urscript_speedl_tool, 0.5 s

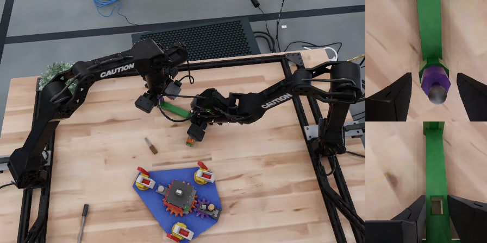R 16 863 414, -63 71 31, 44 -1 90, 22. L -95 835 468, 0 100 0, -51 0 -86, 42. Camera 884, -1 91 41, 100 2 0

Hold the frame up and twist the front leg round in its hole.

speedl(in_tool([0.000, 0.000, 0.000, 0.00, 0.00, 0.00]), a=5) # right
rq_move(219) # right
speedl(in_tool([0.000, 0.002, -0.001, 0.02, -0.03, -0.82]), a=5) # left
rq_move(213) # left
